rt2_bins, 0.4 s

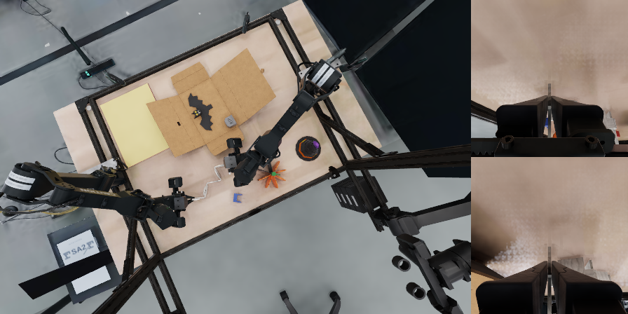R -146 20 32, 17 62 -77, -96 26 0, 3. L -210 210 31, -22 -60 -77, 94 -34 0, 3. Camera -201 4 871, 8 -3 -100, -43 -90 -1

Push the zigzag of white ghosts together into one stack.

0 132 139 128 128 128 133 255 125 112 128 127 128 137 255
